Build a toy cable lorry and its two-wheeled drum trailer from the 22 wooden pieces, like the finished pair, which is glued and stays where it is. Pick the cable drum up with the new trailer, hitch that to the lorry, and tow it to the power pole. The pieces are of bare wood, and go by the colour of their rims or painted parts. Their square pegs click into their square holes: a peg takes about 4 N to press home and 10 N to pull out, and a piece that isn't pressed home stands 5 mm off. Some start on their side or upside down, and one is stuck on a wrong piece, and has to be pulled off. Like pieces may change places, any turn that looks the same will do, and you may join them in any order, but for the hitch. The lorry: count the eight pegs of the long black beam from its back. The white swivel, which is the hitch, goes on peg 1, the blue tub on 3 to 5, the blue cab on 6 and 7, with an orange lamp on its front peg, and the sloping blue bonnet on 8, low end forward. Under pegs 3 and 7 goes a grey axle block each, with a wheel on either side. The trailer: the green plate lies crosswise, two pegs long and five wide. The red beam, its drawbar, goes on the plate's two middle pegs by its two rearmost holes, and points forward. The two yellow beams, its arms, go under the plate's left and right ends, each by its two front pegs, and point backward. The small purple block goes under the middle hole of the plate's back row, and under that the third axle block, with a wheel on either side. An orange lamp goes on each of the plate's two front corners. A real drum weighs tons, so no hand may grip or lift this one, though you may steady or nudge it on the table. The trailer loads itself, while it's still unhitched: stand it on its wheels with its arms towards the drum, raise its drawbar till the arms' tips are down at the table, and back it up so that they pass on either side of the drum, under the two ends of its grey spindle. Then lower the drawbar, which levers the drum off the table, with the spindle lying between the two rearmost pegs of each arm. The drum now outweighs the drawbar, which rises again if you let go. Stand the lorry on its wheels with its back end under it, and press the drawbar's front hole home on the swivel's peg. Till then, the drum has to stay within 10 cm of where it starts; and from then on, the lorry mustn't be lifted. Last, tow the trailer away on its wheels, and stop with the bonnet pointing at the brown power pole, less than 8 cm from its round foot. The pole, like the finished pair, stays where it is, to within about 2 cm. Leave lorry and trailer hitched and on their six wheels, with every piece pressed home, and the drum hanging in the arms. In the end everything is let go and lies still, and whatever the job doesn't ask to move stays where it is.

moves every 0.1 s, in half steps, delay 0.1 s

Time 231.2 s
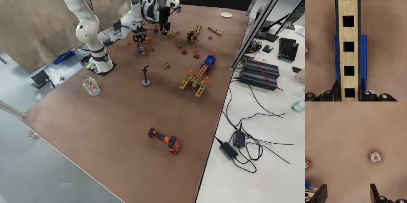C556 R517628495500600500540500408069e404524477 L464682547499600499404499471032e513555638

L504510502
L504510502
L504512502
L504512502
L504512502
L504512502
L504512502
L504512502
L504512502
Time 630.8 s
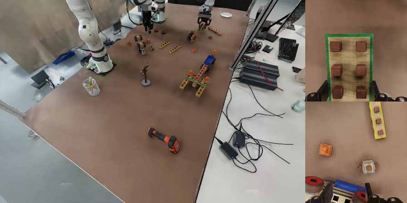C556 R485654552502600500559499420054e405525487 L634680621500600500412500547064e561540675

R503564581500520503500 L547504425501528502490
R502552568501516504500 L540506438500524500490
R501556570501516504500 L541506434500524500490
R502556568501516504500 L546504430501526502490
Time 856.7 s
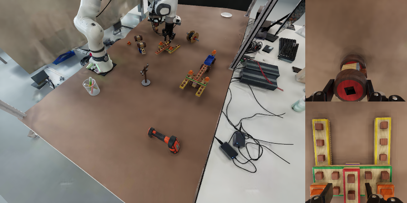C556 R532674544497600499575501433053e435548511 L505675633504597522401501511052e505523700

R506526498502502493500
R507520499503502495500
R506518501503502495500
R504518499
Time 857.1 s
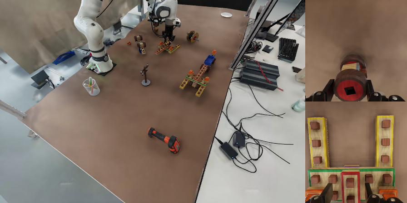C556 R532678544497600499574501433053e436550512 L505675633504597522401501511052e505523700

R506520498
R506520498501500494500
R506520498501500494500
R506514501502498493500
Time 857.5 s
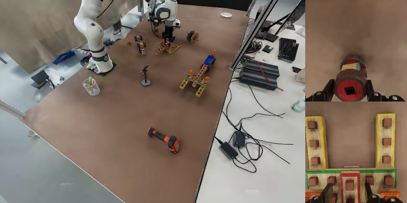C556 R532680543497600499574501433053e437551512 L505675633504597522401501511052e505523700

R506508501502500493500
R506504501503500495500
R504502499
R506502498
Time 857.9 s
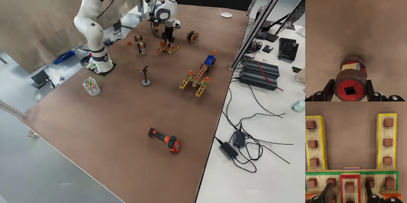C556 R532681544498600499574501433053e437551513 L505675633504597522401501511052e505523700

R503502497
hold
R496500498
R494500499
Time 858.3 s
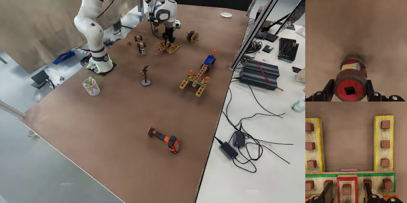C556 R533682544500600500574500433053e438551512 L505675633504597522401501511052e505523700

R494500499
R494500499
R494500499
R494500499
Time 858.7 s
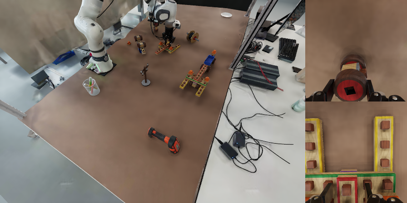C556 R533682544500600500574500433053e438551512 L505675633504597522401501511052e505523700

R494500499
R494500499
R496500498498500501460
R497500500498500501460
R499500498498500501460
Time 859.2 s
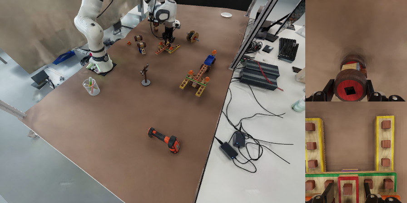C556 R533681544500600501574500433045e437551512 L505675633504597522401501511052e505523700

R497504497498500501460
R499502498498500501469
R499502498498500501469
R499502498498500501469
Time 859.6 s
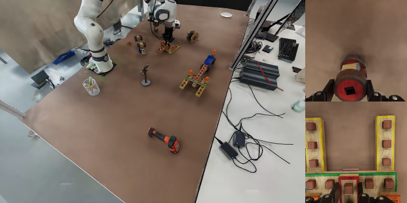C556 R532681544500600501574500433031e437550512 L505675633504597522401501511052e505523700

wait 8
R499500498
R499500498500500500490
R499500498500500500514
R499500498500500500514
R499500498500500500514
R504498502500500497507
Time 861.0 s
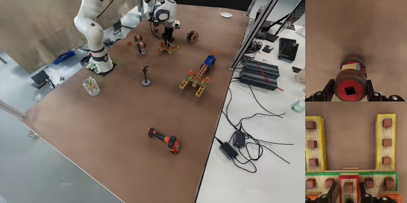C556 R532681543499600500574501433042e437550512 L505675633504597522401501511052e505523700

R506502501
R508500501
R508500501
R508500501
R508500501
R508500501
R507500502
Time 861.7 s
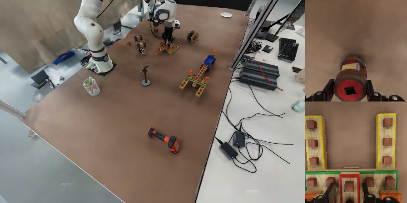C556 R532681543499600500574501433045e437550512 L505675633504597522401501511052e505523700

R506500501
hold
R501484502 L501500502
R501466502 L500498503
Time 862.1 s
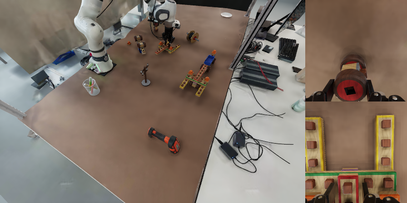C556 R532681543500600501574500433045e437550512 L505675633504597522401501511052e505523700

R498436494504498505509 L500480503
R497406490508496506509 L500464503
R489398475518490516507 L503442482496506501490
R481400459525482524500 L504422461493510504490
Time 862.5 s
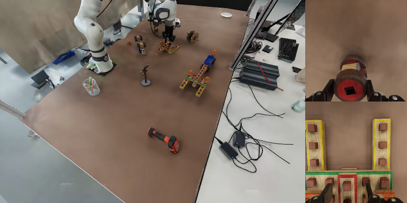C556 R533677543501600501575500434055e436549510 L505674633504598522401502511052e505523702

R481422461525484524500 L504428461492512506490
R480436464526484522500 L501438445489516509490
R478444477529484522500 L499450433486520512490
R476446484531482524500 L499458420485524513490
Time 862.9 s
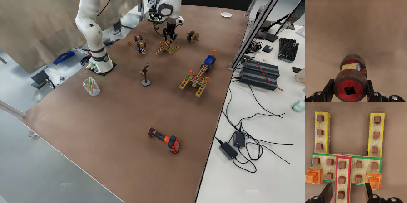C556 R532668535492599509579512440054e436544503 L506666625505599515401502517052e503524707

R482452494525486518500 L499468436489520512490
R486448493527486517500 L501472429486520512490
R485444492530484517500 L503476419483524511490
R483438488532482520500 L503476404481526511490
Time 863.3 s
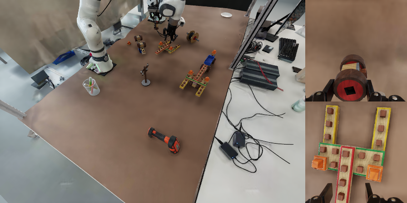C556 R530665531484597518581523447054e438543498 L506661616503600508404501527052e504524707

R488442492527488517500 L504482424486520509490
R491440489528488515500 L506482420486522509490
R488438489531486516500 L511480413485524507490
R485436489534482516500 L512476399480528507490
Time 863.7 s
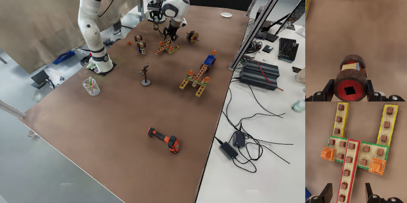C556 R529661526476594526582534454054e439543494 L505658605500600498407501536052e506523704

R489442493529486513500 L514480420485522504490
R492442491530488511500 L514482418485522504490
R492440491533486514500 L515480412484524503490
R490438488537484516500 L515476399478528502490
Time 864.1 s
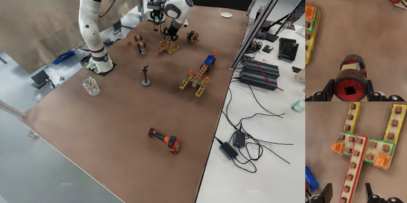C556 R527657522469589534583542463054e441543490 L505655594497599489411502545052e508523699

R496446493530488511500 L514482420486522502490
R501448489530488511500 L516482416486522502490
R498446488533486511500 L517480411483524501490
R497442487537484513500 L518476397479528500490
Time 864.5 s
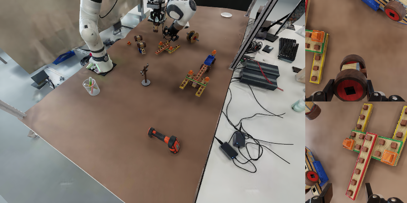C556 R525652518462582542582551474054e443544485 L505651582495598480417507555052e511523694

R502450490532488510500 L517482418484522500490
R504448486532488510500 L518482415483522498490
R501446486535486510500 L518480409482524497490
R500440484539484512500 L518476397476526496490
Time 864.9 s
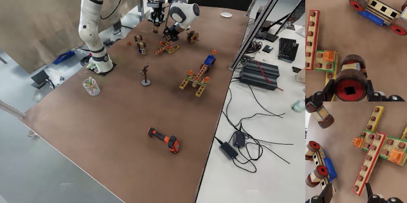C556 R524649514456576548580557483054e446546482 L506649572493596472422512561052e514524689

R504446492532488510500 L517482418483520498490
R505446488533490509500 L520482415482520497490
R503442485535488507500 L521480410481522495490
R500436482539486509500 L522474395476526494490
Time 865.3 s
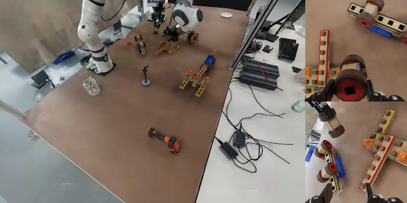C556 R523645510451568555578562494054e449549478 L506646561491593464428519567052e517525683

R504444486534490506500 L520480415483520496490
R506442482535490507500 L521482412482520494490
R503440479536490506500 L523480405480522491490
R501434476540488508500 L522474393475524489490
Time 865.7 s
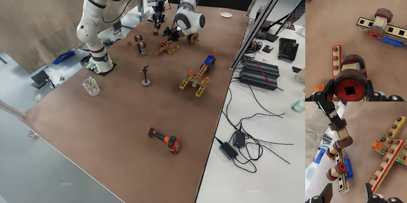C556 R522641506446559561576565504054e452552474 L506643550489589456435527571052e521527677

R504444483534490506500 L520480415481520493490
R502446483535490505500 L521482412481520493490
R498448488535490505500 L521480412481520493490
R494446492535490505500 L521478410480520491490
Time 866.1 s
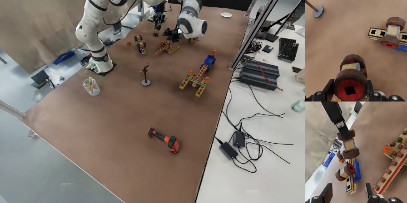C556 R521637503442549565573567515054e455556470 L506640539487585448443536574052e524529671

R498450494528492503500 L522482427484514493490
R492460506523494502500 L523486434485512492490
R488468517518494500500 L524486441486512493490
R483470527516496500500 L522486445486512493490
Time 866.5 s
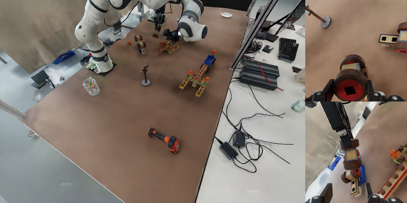C556 R519636502440542568571567522054e456559467 L507638530486581443449543574052e527532666

R479472528516496500500 L520486449488510492490
R479474525514498498500 L521486454489508493490
R484472518512498498500 L519488463492506494490
R487470519510500497500 L520490465492506494490
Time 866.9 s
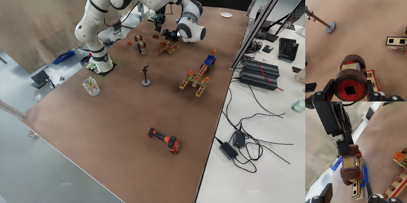C556 R517637504438539568570567525054e457559468 L507637526485579440452547574052e529534663

R488470520509500495500 L520490468492506494490
R486470524509500495500 L520490465492506494490
R486472527509500495500 L520488465492506494490
R488470523509502495500 L520490468492506494490
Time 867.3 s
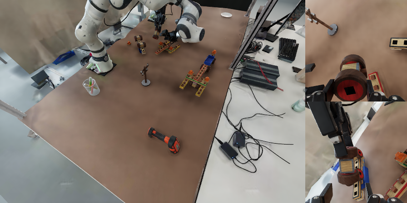C556 R515638505437539568569567525054e456558468 L507636523484577439454549574052e529534662

R491468518509502495500 L519492473495504494490
R496466514509502495500 L519494479495504494490
R499464511508502494500 L519494482496504495490
R499464511508502494500 L520492483496502495490
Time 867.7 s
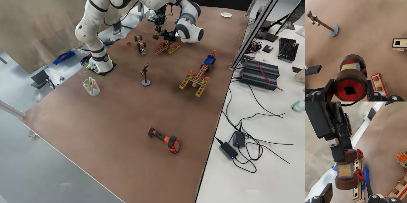C556 R514639506437538568569568526054e456558469 L507636522484577438455550574052e530535661

R499464511508502494500 L520492483496502495490
R498468510506502495500 L520492486
R497478505 L514496491
R497490503 L505498496
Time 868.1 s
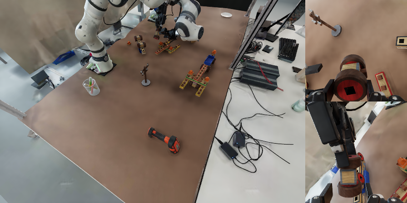C556 R514634508439538569571565527054e454555469 L510635520485576437456552573052e530536660

hold
R500506500
R502508499
R504506499
